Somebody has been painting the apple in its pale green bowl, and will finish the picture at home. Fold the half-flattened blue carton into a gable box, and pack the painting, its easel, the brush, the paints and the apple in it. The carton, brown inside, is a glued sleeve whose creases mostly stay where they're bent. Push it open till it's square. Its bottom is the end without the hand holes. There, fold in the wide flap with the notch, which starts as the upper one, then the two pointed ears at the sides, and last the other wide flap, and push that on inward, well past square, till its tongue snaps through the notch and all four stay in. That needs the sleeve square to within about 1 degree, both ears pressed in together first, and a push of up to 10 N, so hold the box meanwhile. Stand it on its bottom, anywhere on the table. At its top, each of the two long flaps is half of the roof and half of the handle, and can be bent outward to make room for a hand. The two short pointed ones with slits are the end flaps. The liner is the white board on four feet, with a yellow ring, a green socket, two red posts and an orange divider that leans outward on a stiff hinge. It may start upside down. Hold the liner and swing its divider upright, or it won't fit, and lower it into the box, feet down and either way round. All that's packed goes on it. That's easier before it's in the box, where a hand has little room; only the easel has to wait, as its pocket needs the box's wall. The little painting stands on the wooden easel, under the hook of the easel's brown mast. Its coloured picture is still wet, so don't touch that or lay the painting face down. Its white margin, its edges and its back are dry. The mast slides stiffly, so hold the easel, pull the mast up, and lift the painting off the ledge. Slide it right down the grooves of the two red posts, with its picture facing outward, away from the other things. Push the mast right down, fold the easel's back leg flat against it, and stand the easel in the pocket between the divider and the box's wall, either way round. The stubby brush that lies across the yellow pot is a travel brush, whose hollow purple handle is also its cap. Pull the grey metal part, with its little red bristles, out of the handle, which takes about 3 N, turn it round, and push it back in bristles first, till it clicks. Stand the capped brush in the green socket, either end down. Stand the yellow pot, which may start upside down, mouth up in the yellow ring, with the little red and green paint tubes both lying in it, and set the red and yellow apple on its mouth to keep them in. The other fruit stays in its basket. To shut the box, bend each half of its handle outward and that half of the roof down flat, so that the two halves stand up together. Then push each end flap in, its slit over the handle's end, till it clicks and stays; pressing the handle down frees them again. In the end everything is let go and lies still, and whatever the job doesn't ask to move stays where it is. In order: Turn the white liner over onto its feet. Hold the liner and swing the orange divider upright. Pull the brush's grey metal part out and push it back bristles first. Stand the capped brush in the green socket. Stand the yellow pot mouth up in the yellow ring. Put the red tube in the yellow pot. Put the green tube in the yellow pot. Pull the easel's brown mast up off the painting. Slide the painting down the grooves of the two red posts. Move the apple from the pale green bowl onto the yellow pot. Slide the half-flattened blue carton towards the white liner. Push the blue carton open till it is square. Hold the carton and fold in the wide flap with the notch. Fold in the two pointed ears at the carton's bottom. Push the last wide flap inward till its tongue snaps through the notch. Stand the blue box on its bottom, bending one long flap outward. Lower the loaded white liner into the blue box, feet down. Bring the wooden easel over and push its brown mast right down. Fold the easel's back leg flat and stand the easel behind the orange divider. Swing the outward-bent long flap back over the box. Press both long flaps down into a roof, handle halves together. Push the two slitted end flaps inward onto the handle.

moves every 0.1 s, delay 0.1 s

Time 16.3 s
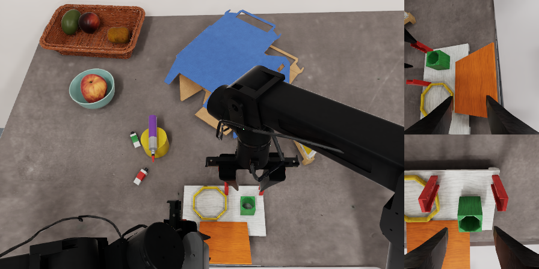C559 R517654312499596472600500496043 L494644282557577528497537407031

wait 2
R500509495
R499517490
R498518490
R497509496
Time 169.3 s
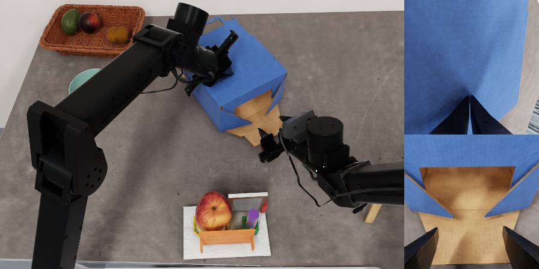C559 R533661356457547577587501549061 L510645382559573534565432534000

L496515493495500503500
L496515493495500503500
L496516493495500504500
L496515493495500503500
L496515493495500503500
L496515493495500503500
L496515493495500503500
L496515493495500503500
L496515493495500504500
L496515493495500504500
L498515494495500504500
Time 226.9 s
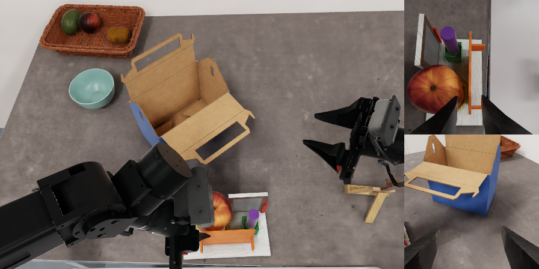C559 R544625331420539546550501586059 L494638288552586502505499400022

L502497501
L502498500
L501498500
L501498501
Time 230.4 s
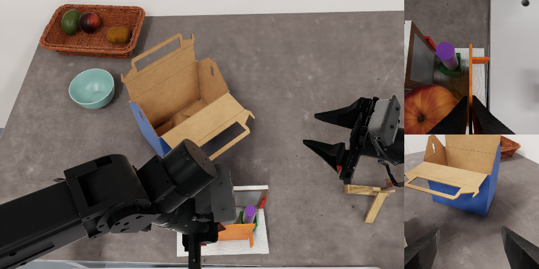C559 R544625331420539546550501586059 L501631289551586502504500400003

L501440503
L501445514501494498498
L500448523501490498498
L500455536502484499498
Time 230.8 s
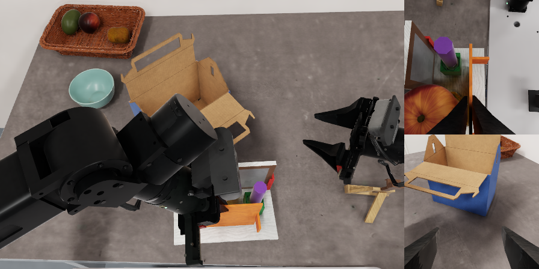C559 R544625331420539546550501586059 L502610293550586505510500400003

L499460543502481499498
L499473543502481499498
L499481540502483498498
L500486533502486498498
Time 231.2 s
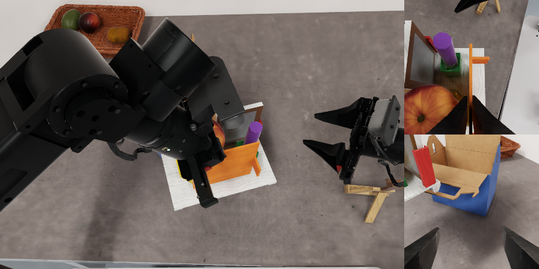C559 R544625331420539546550501586059 L501601309546587517533502405003

L502491534502485497498
L502496535503485497498
L502498534503486497498
L503500530504488497498
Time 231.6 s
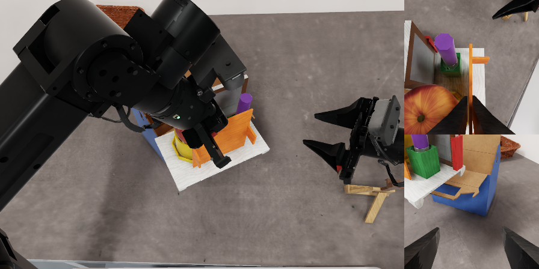C559 R544625331420539546550501586059 L501602320541588525548502413003

L504500523504491496498
L504501519504493496498
L504500516504494496498
L504499515504495496498
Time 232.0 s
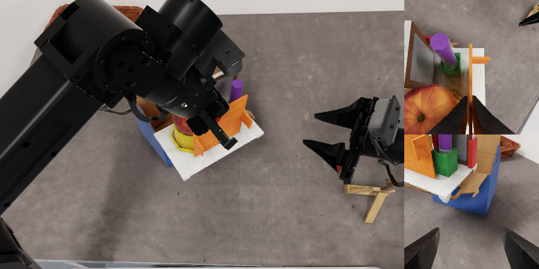C559 R544625331420539546550501586059 L501605326539588529556503417003

L504497513504496496498
L503496513504496497498
L503496512504496497498
L503497512504496497498
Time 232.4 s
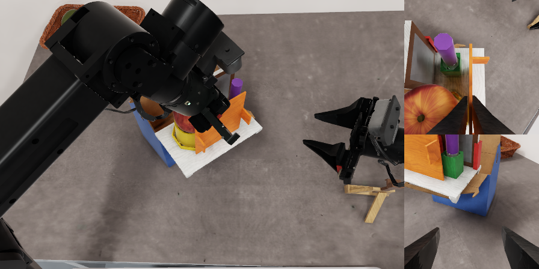C559 R544625331420539546550501586059 L501607329538587531559503419003

L503496512504496497498
L503494510504498497498
L503493508504498497498
L503492506504499497498
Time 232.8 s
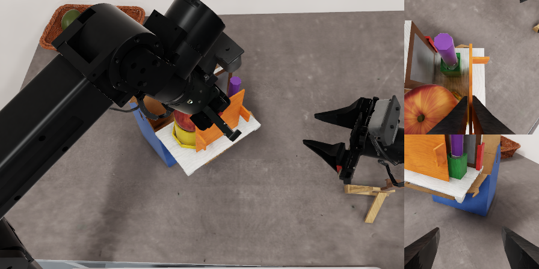C559 R544625331420539546550501586059 L501608330537587532561503421003

L503492505504499497498
L503492505504499497498
L503491505504499497498
L503492504503499497498
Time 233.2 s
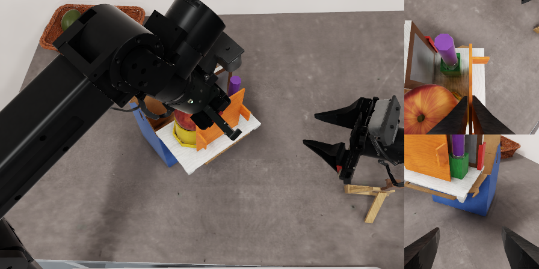C559 R544625331420539546550501586059 L501608331538586533561504421003

L502495502
L501496501
L500497500
L500498500
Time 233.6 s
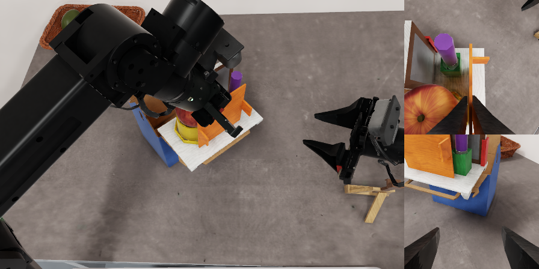C559 R544625331420539546550501586059 L501607331539585535562504422003

hold
hold
hold
hold
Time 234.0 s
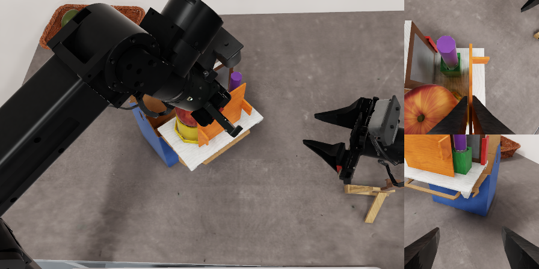C559 R544625331420539546550501586059 L501606331539585535562504422003

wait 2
L492499512501501500498
L483497523502501500498
L477499531
L477502531
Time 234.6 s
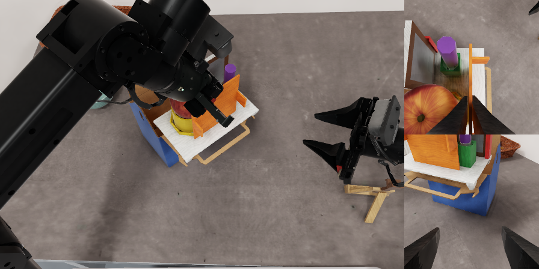C559 R544625331420539546550501586059 L496605339539584538563505422003

L487503516
L490503511498503500498
L490503512498503500498
L487503516
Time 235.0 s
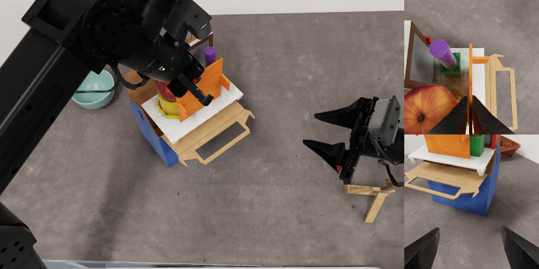C559 R544625331420539546550501586059 L491605346540584537562505422003

L490504510
L494503506
L496503504498503499498
L495503506
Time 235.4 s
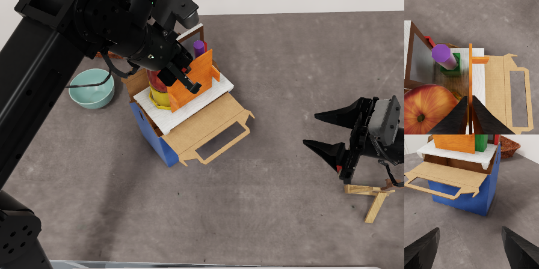C559 R544625331420539546550501586059 L488605350539584537562506422003

L494503506
L496503505
L497503503
L497503503
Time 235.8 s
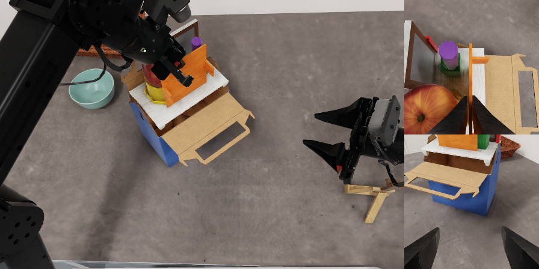C559 R544625331420539546550501586059 L485605354539584538562506422003

L497503503
L499503501
L500503498
L501503497
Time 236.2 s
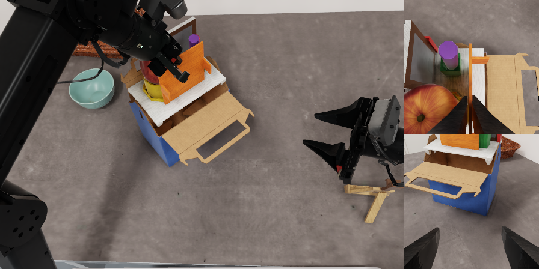C559 R544625331420539546550501586059 L484605355539584538562506422003

L501503498
L501503497
L501503497
L501502498
L501502499
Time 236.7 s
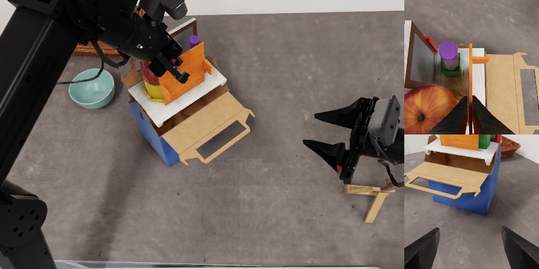C559 R544625331420539546550501586059 L484606355540584536561505421003

hold
hold
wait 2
L500507501500499501498
L499515501
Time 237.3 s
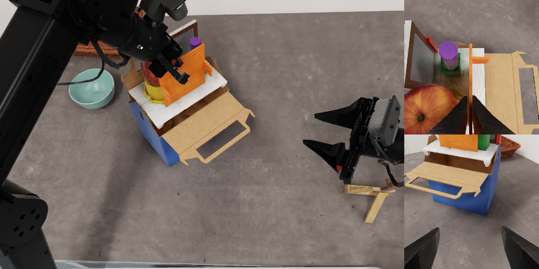C559 R544625331420539546550501586059 L484607355540585535561504421003

L499520502
L500517503
L499521504502498499498
L498528505501498498498
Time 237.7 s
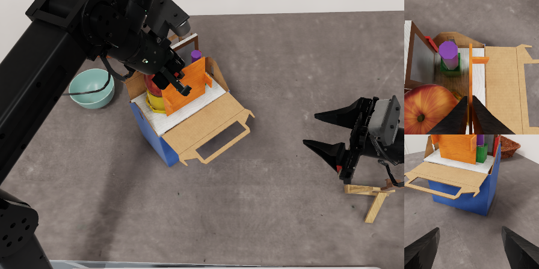C559 R544625331420539546550501586059 L484616354539586534561504421003

L498532506500499497498
L500531506499499497498
L500530505
L501527504
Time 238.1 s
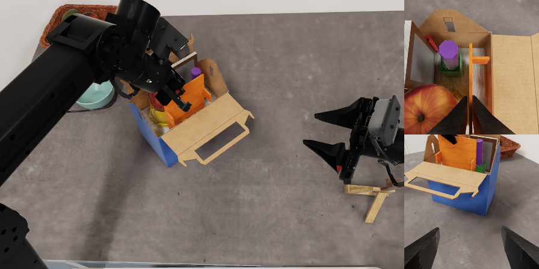C559 R544625331420539546550501586059 L482630355540586532563500422003

L502517503
L501513503
L501513503
L501514501
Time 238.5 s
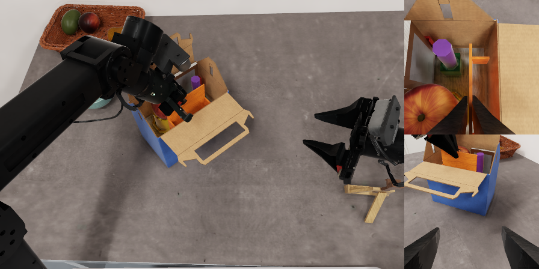C559 R544625331420539546550501586059 L482638355540586533563500422003

L501511501
L501506502
L501505502
L501505502
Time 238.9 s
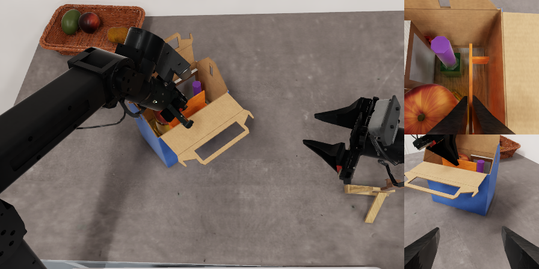C559 R544625331420539546550501586059 L483642356540585533563500422003

L501505501
L501506501
L500507501
L500507501
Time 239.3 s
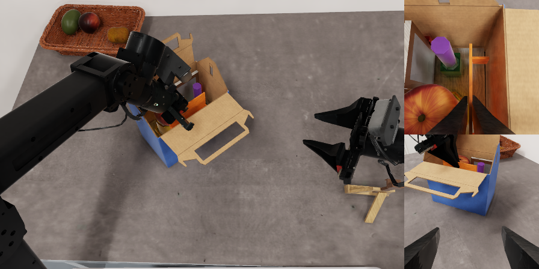C559 R544625331420539546550501586059 L483644355540585533563501422003

L501504501500500499514
L501501501500500499511
L500501500500500500507
L498503498
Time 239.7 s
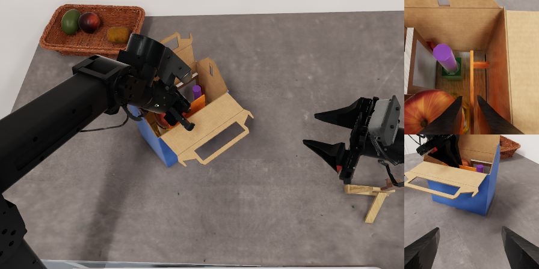C559 R544625331420539546550501586059 L483644356542584534562501422013

L498504497
L498504497
L498504498
L498503498
L498503498
L499502498
L499502499
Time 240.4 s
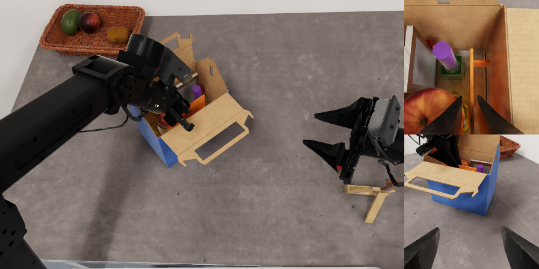C559 R544625331420539546550501586059 L483645356541585534562501422013

hold
hold
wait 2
R503501501497503499500 L500495500
R506503502493506498500 L501490499
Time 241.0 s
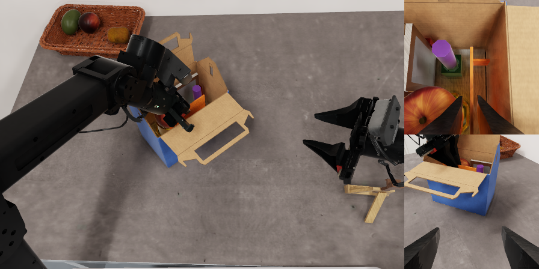C559 R544625331421539546551501586059 L483645356541585533563500422013

R513507504486511496494 L502475496
R517511505480515495494 L502463492
R523515502475520494493 L503447483
R527517498471522493500 L502440475
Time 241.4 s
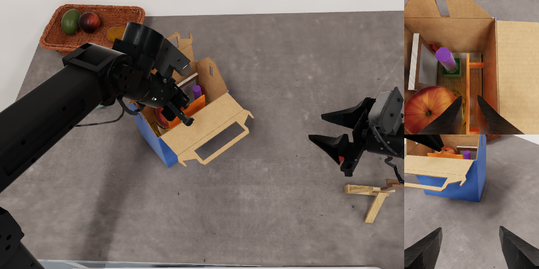C559 R549628333431554549565514575053 L483632353541585534563501422013

R532516492469525491494 L505457457501505502500
R535516486467527489500 L508478442503508505500
R537513478467528487495 L511495433504511507507
R539511472467528486500 L512499433506511507507
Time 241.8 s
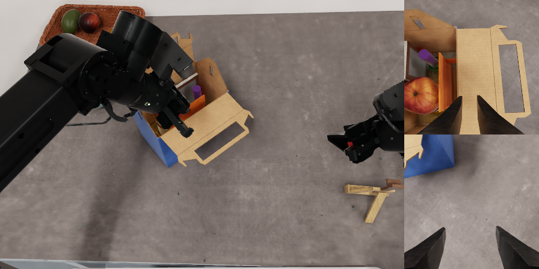C559 R561632330455579541587526543047 L487620333540585533555507416015

R540505464467527484500 L512499435508511505508
R541501459467527483500 L513499435508511504505
R537496457471523483500 L512498444508509502505
R534493458475520483500 L510498452508507501500
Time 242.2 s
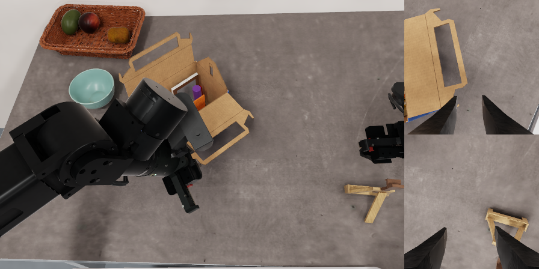C559 R576632317483597517599516504046 L491621308540585534538518409024

R526491465481515486500 L507498465507504500500
R521492472485512489500 L506497474505503499500
R512496483491507494500 L503497488503501499500
R506499492496504496500 L502498497
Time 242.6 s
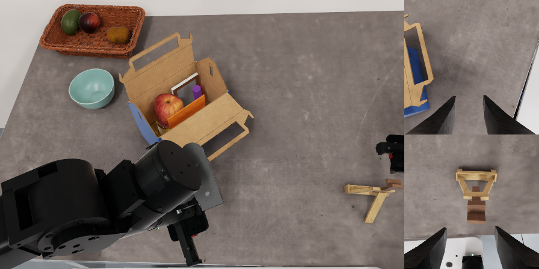C559 R583629308498600500599502489046 L493621296542583537533524409025

R502500496 L501498501
R502500498 L501498501
R502500497 L501497501
R502500497 L501497501
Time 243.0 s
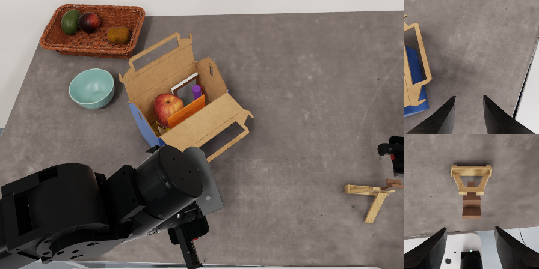C559 R583628307499600500599501488046 L493621297541583537533524409025

R501500498 L501498501
L501498500
hold
hold
